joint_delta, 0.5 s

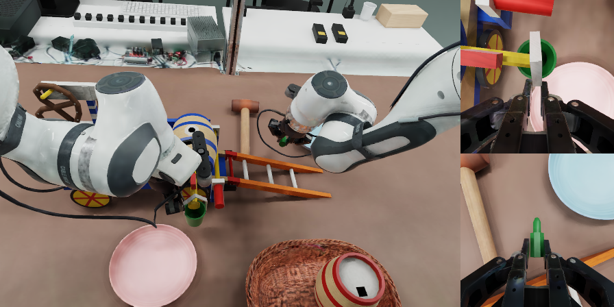R joints 69 33 -30 -117 -12 162 81, 528 -113 77, 40 -3 -92, -37 -92 -13, 20. L joints -16 -11 -37 -158 -34 157 61, 269 203 133, 3 -22 -98, -99 -13 0, 10. Camera -107 182 745, 65 -14 -75, -9 -99 10

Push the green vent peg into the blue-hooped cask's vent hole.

R286468730620718366344480 L523542504518546517508491
